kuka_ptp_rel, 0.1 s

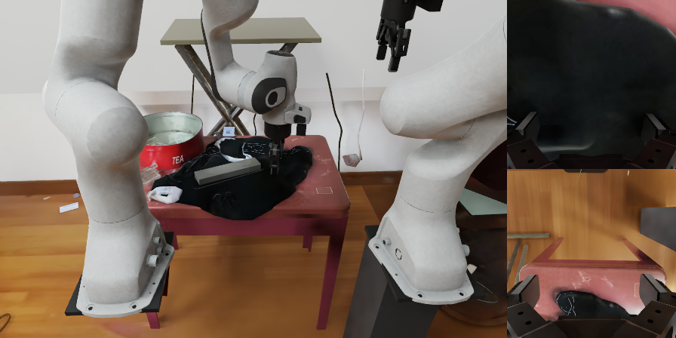R joints -1 -41 0 -153 0 114 45, 336 -314 309, 3 0 -100, -100 1 -3, 85. L joints -51 20 3 -142 -3 162 11, 320 -39 14, 0 0 -100, -98 20 0, 81. Camera -551 63 584, 83 -3 -55, -4 -100 0

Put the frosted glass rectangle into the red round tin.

L: PTP_REL {A1 0.12, A2 -0.10, A3 -0.04, A4 -0.01, A5 0.01, A6 -0.17, A7 0.09}
L: GRIP(65.9)
